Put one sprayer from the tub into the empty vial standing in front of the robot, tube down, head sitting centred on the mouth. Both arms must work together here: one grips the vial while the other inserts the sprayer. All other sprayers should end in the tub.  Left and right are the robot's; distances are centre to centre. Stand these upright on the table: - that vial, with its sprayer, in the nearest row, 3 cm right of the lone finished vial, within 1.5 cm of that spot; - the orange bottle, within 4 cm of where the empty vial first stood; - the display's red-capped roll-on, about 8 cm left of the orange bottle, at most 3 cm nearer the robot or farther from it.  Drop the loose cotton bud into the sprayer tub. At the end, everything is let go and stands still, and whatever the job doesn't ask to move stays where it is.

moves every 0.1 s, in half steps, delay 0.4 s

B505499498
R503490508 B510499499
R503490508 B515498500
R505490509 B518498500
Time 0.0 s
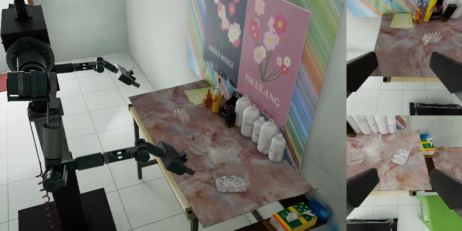C534 R524766540570566525536498407080e394722488 L446767737568567529538502408080e315722689 E500548

R505492509 B519497500
R503490508 B519496500
R503494503 B519496500
R501498503 B519496500
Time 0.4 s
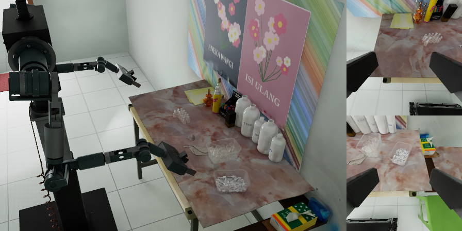C534 R525767541570567525536498407080e395722488 L448767738568567529538502408080e317722689 E500548

R501498503 B519496500
B519496500
B519496500
B519496500
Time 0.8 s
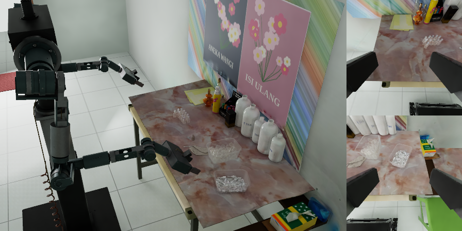C534 R529766542570567525536498407080e399722490 L452767739568567529538502408080e321722690 E500548

B519496500
B519496500
B519496500
B519496500
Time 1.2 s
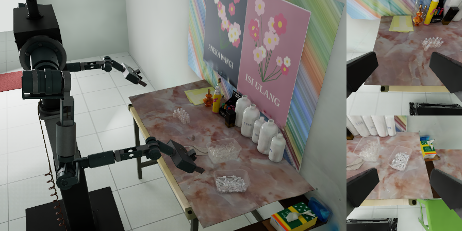C534 R535766544570566525536498407080e405722491 L457767741568567529538502408080e326722692 E500548

B519496500
B519496500
B519495500
B519495500
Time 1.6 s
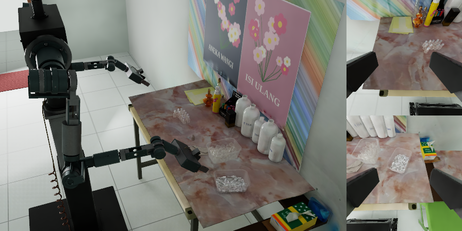C534 R540766545570566525536498407080e409722492 L462767742568567529538502408080e331722693 E500548

B519495500
B519496500
B519496500
B519496500
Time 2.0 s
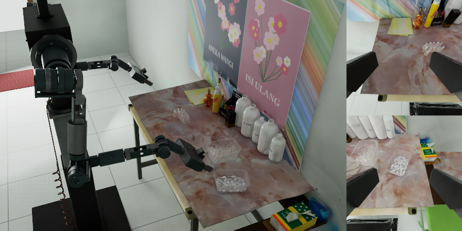C534 R544766546570566525536498407080e414722493 L467767743568567529538502408080e336722694 E500548

B519496500
B519496500
B519496500
B519496500
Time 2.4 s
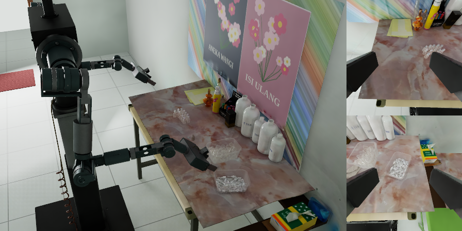C534 R549766547570566525536498407080e419722495 L471767744568567529538502408080e340722695 E500548

B519496500
B519496500
B519496500
B519496500
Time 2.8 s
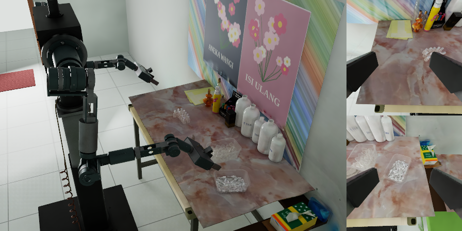C534 R553766548570566525536498407080e423722496 L476767745568567529538502408080e345722696 E500548

B519496500
B519496500
B519496500
B519496500
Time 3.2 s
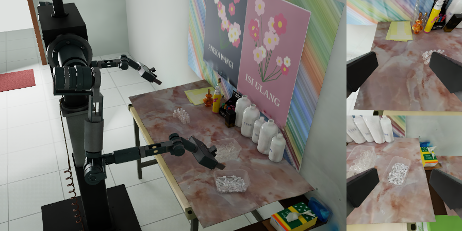C534 R559766549570566525536498407080e428722497 L481767747568567529538502408080e350722698 E500548

B519496500
B519496500
B519495500
B519495500
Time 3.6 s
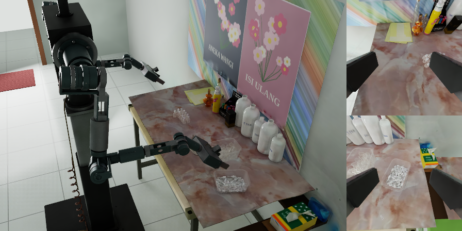C534 R563766551570566525536498407080e433722498 L486767748568567529538502408080e355722699 E500548

B519496500
B519496500
B519496500
B519496500
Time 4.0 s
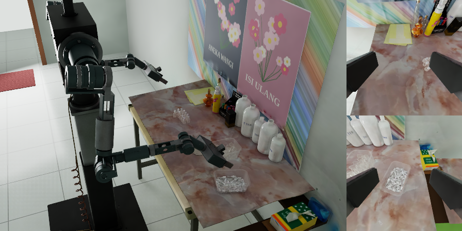C534 R568766552570566525536498407080e438722499 L490767749568567529538502408080e359722700 E500548

B519496500
B519496500
B519496500
B519496500
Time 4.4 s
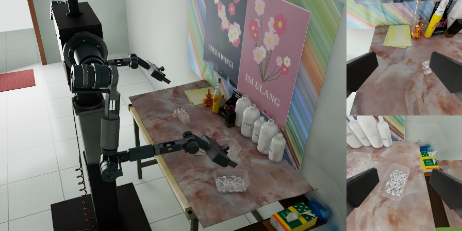C534 R572766553570566525536498407080e442722500 L494767750568567529538502408080e363722701 E500548

B519496500
B519496500
B519496500
B519496500
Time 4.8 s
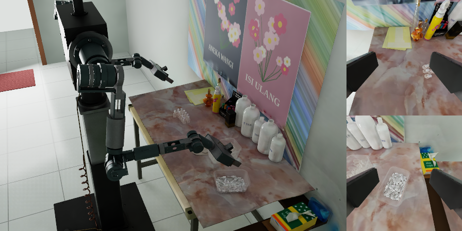C534 R577766554570566525536498407080e447722502 L499767751568567529538502408080e368722702 E500548

B519495500
B519495500
B519495500
B519496500
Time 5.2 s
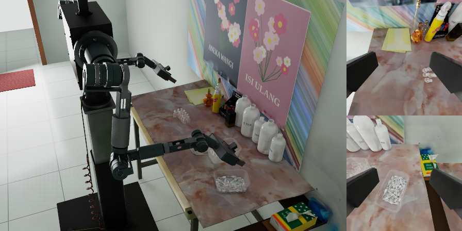C534 R582766555570566525536498407080e452722503 L504767753568567529538502408080e373722704 E500548

B519496500
B519496500
B519496500
B519496500
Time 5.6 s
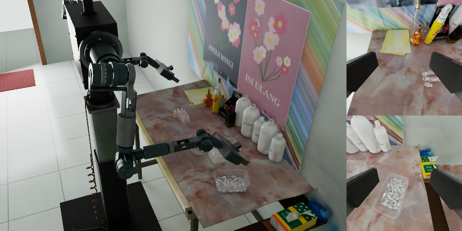C534 R587766556570566525536498407080e457722504 L509767754568567529538502408080e378722705 E500548

B519496500
B519496500
B519496500
B519496500
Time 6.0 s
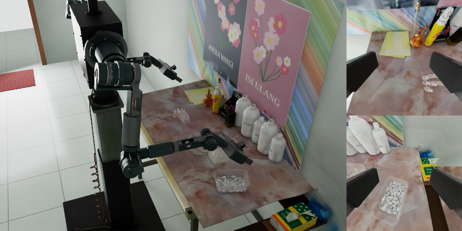C534 R592766558570566525536498407080e461722505 L514767755568567529538502408080e383722706 E500548

B519496500
B519496500
B519496500
B519496500
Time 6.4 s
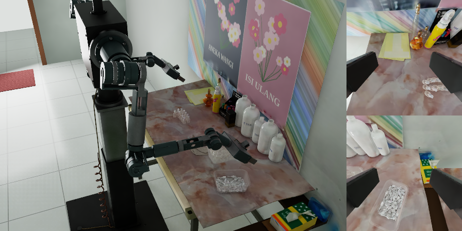C534 R596766559570566525536498407080e466722506 L519767756568567529538502408080e388722707 E500548

B519496500
B519496500
B519496500
B519496500
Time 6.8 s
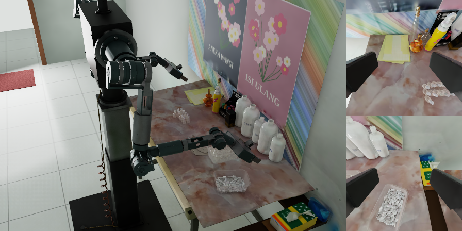C534 R601766560570566525536498407080e471722508 L523767757568567529538502408080e392722708 E500548

B519495500
B519495500
B519495500
B519496500
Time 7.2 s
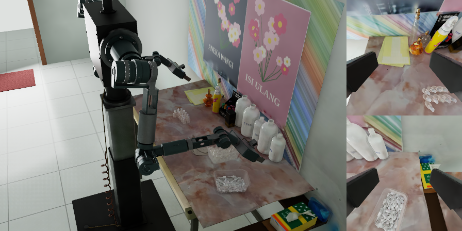C534 R606766561570566525536498407080e476722509 L528767759568567529538502408080e397722710 E500548

B519496500
B519496500
B514497500
B509497500
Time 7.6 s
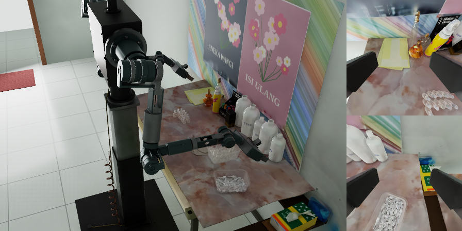C534 R610766562570566525536498407080e480722510 L533767760568567529538502408080e402722711 E500548

B505498500
hold
hold
hold
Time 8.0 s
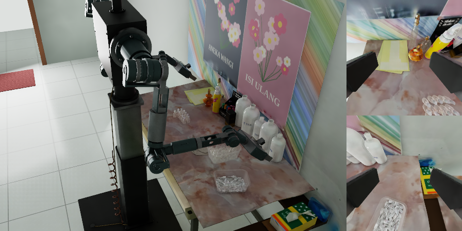C534 R615766564570566525536498407080e484722511 L537767761568567529538502408080e406722712 E500548

hold
R500512500e500514500 L500514500e500514500
R500526500e500528500 L501528498e500528500
R501536498e498534499 L501534498e500534500
R501536498e498534499 L500534500e500534500
R498536499e500536500 L502536501e500536500
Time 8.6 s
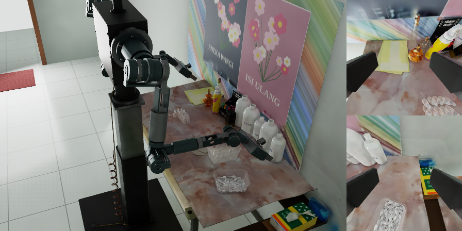C534 R615766564570566525536498407080e485722511 L538767761568567529538502408080e407722712 E500548

R498536499e498536499 L502536501e502536501
R500536500e500536500 L500536500e500536500
R500534500e500536500 L500534500e500536500
R500534500e500536500 L500534500e500536500
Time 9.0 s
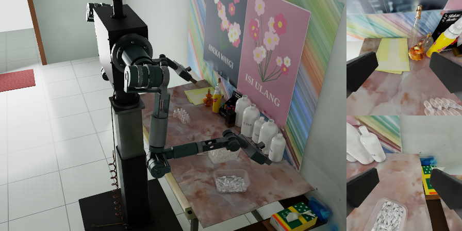C534 R615773564570566525536498407080e485729511 L538774761568567529538502408080e407729712 E500548

R500536500e500534500 L500536500e500534500
R500524500e500522500 L500524500e500522500
R500512500e500512500 L500512500e500512500
R500506500e500508500 L500506500e500508500
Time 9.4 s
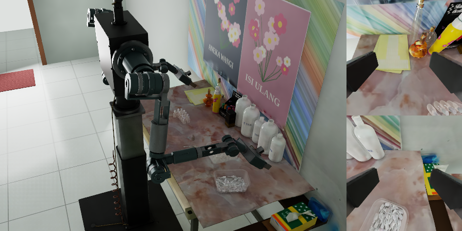C534 R615780564570566525536498407080e485736511 L538781761568567529538502408080e407736712 E500548

R500506500e500510500 L500506500e499510502
R498506499e500512500 L500506500e499512502
R501506498e498508499 L500506500e500508500
R500504500e500506500 L500504500e500506500
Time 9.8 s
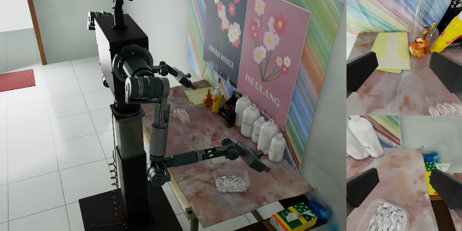C534 R615784564570566525535498406080e485739511 L538785761568567529538502407080e407739712 E500548

R500506500e500508500 L501506498e500508500
R498506499e501510498 L501506498e502510501
R498506499e501512498 L500506500e502512501
R501508498e500510500 L502506501e502510501
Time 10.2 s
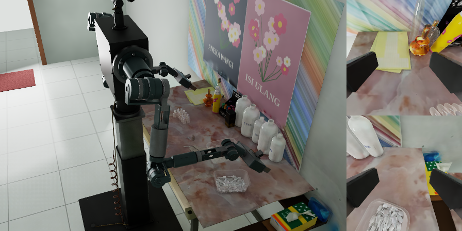C534 R615785564570566525536498407080e485741511 L538786761568567529538502408080e407740712 E500548

R500506500e500508500 L502504501e502508501
R500506500e500510500 L500506500e499510502
R500506500e500512500 L500506500e499512502
R500506500e500508500 L500506500e500508500
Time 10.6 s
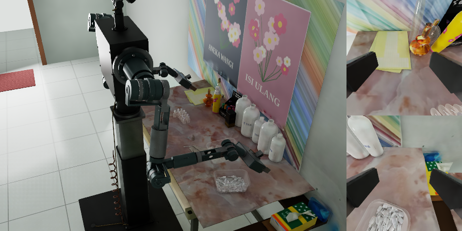C534 R615786564570566526536498407080e485742511 L538787761568567529538502408080e407742712 E500548

R500504500e500506500 L500506500e500506500
R500506500e500508500 L500506500e500508500
R500506500e501510498 L500506500e502510501
R500506500e501512498 L500506500e500512500
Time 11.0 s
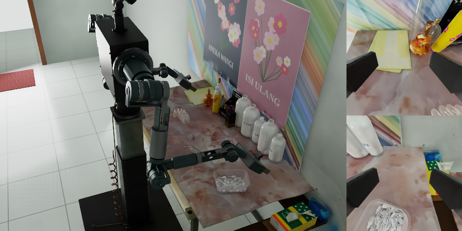C534 R615787564570566525536498407080e485743511 L538788761568567529538502408080e407743712 E500548

R501506498e500510500 L500506500e500510500
Re500506500 L500504500e500506500
Re500506500 L502502501e502504501
Re500506500 Le501504503
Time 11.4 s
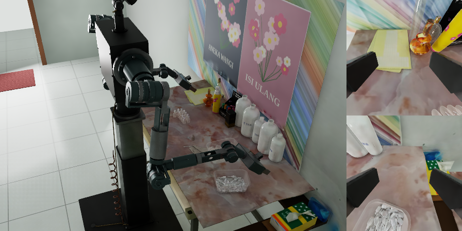C534 R615788564570566525535498407080e485743511 L538789761568567529538502408080e407743712 E500548

Re500504500 Le499504502
Re500504500 Le500506500
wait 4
R494506500495498507460 L498502484501504498463
R487510501493496512460 L496502466500506496463
R476514501489490523462 L489508440500512494486
R466520500483486532476 L486508420501516492500
R461520500477484538492 L481512400500520489500
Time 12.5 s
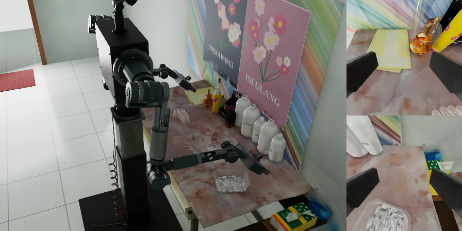C534 R615789564569567525536498407069e486744511 L538789760568567529538502407069e406744711 E500548

R457524500474482544500 L478514386499524487500
R454526502474482546500 L477514382501524487500
R456524502474482546500 L475514383500524489500
R458522503477482543500 L475512381499524487500
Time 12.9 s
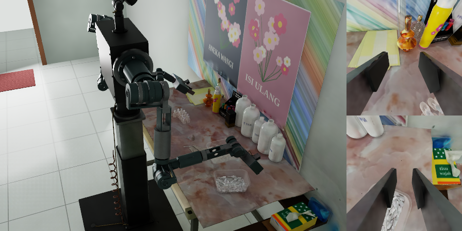C534 R607793564551583522544497410023e493743512 L536790746575562522528500404045e399743707 E500548

R465522501479484537500 L477514382501524487500
R480526503487490523500 L477514382501524487500
R489532502493496512500 L478512380501524487500
R493534502498498506500 L477514384500524489500
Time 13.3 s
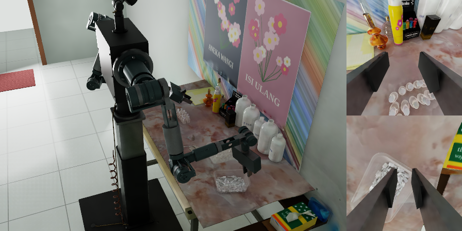C534 R596799563516598508557497418021e510740517 L532791721584553507510498400044e387741702 E500548

R497534501 L477514382501524487500
R498520499 L479532389499524487500
R498506499 L480554398498522489500
L485562423499518491500
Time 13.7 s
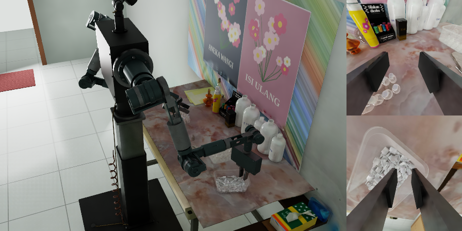C534 R592805563500600499563499422021e518737521 L528793695589544492491499400044e380739698 E500548

L491566447498514493500
L496548466498510495500
L497532480499506497500
L499516491
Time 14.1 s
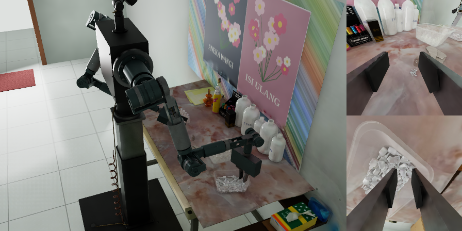C534 R592808563500600499563499422021e518737522 L524801672590535476474500403044e380739697 E500548

L501504498
hold
hold
hold
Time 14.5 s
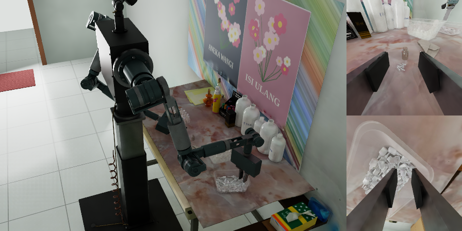C534 R592808563500600499563499422021e518737522 L522810665590532469467500405044e385741697 E500548

R498512499 L510508495
R496522500500496500500 L523514492
R495530502 L532518489
R494534500499494502500 L537522487
R496526500 L540524486
R498516499 L540522486
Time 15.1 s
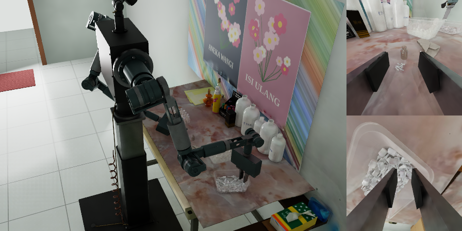C534 R593809563501600499563499422021e518737522 L523811664590532469467500406044e386741697 E500548

R498514499 L534516490
R500514500 L527516491
R500514500 L515508495500500500495
R500514500 L504500500500500500495
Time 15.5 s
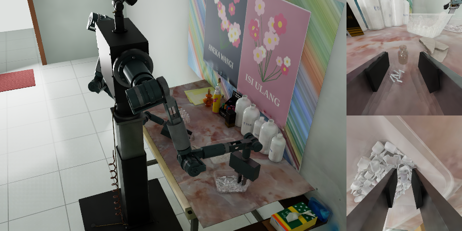C534 R591815563500600499566500425021e517737522 L532816661590532469467500406044e396743694 E500548

R500508500 L500500500500500500492
L500502500500500500492
L500502500500500500492
L500500500500500500492
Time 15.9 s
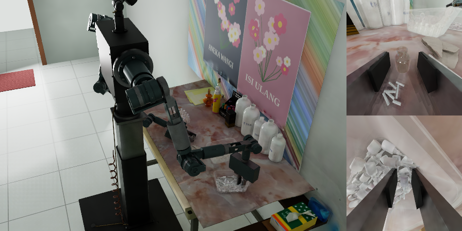C534 R591818563499600499566500425021e517737522 L536818659590531469467500406041e403744692 E500548

L500502500500500500492
L500502500500500500492
L500500500500500500492
L498502499500500500492
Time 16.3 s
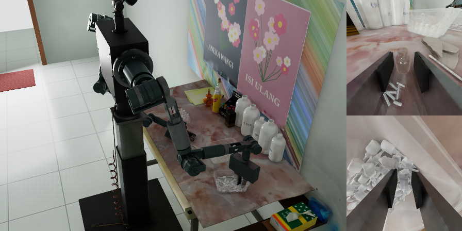C534 R591819563499600499566500425021e517737523 L536818659590531469467500406029e403744692 E500548

L500500500500500500492
L500500500500500500495
R500500500500500500495 L500502500500500500495
R500500500500500500495 L500502500500500500506
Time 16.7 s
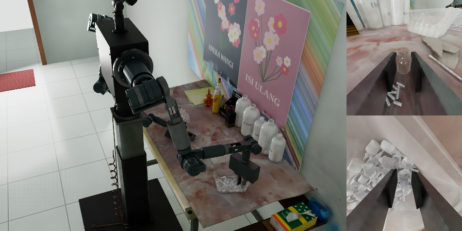C534 R591819563499600499566500425021e517737523 L536818659590531469467500406020e403744692 E500548

R499502502500500500492
R500500500500500500493
R498500499500500500495
R500502500500500500495
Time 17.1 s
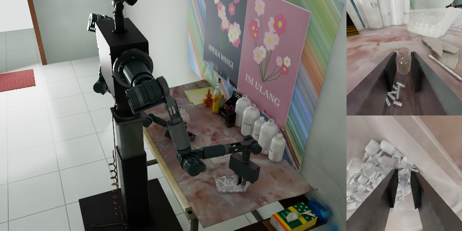C534 R591819563500600499566499425018e517737523 L536818659590531469467500406020e403744692 E500548

R500502500500500500495
R500500500500500500495
R500500500500500500495
R500490500500500500506
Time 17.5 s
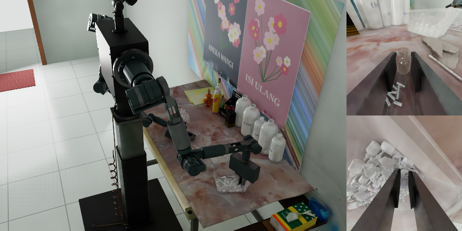C534 R592819563500600499566499425011e517737523 L536818659590531469467500406020e403744692 E500548

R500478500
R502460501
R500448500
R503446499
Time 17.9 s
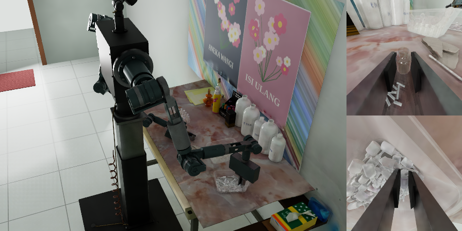C534 R591818563500600499566499425011e517737523 L536818659590531469467500406020e403744692 E500548

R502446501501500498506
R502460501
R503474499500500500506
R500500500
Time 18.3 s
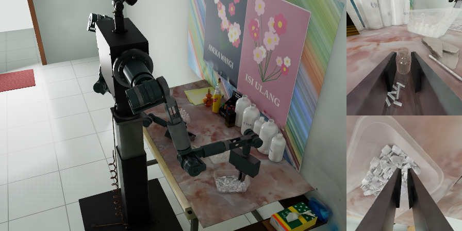C534 R591810564499600499567500425008e517737522 L536818659590531469467500406020e403744692 E500548

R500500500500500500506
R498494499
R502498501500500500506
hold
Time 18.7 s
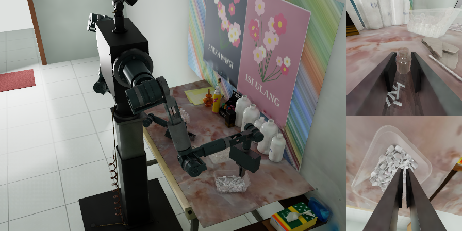C534 R590802564499600499567500425004e518737521 L536818659590531469467500406020e403744692 E500548

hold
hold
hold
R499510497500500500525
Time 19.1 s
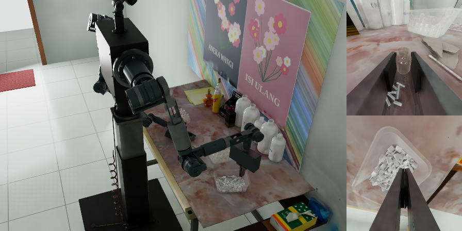C534 R590802564499600499567500425000e518737521 L536818659590531469467500406020e403744692 E500548

R498518495500498500525
R497528492500496500507
R497536490
R497530492500498500500
R498520495
R499510497
hold
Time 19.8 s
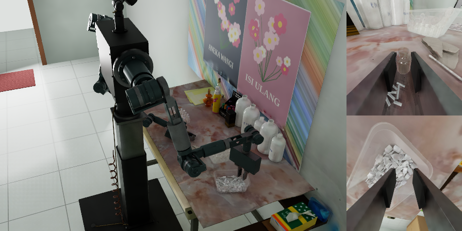C534 R591806563500600500567500426025e517737520 L536818659590531469467500406020e403744692 E500548

hold
hold
R496502511500500500495
R492502525500502500495
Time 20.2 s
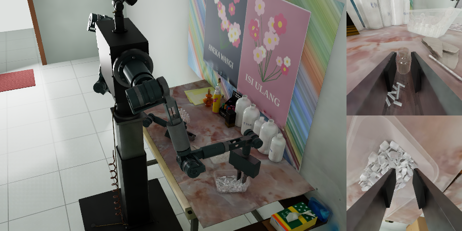C534 R590809562500600500568500427025e517737520 L536818659590531469467500406020e403744692 E500548

R490502541498504499500
R485502554500504500500
R489500545
R492500531500504500500
R495500517
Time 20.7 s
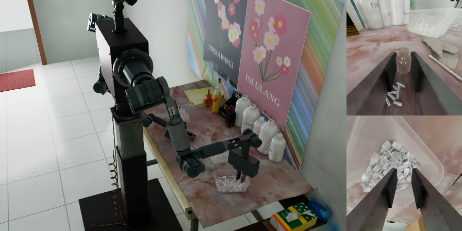C534 R589810564499600499567499426022e516737521 L536818659590531469467500406020e403744692 E500548

R498500506
hold
hold
R502514501
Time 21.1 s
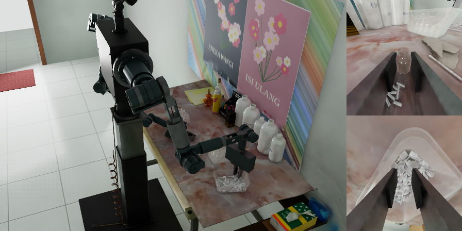C534 R587810573499600499565499424021e516737527 L536818659590531469467500406020e403744692 E500548

R501528503
R500528504
R499524502
R500520500
R499516502
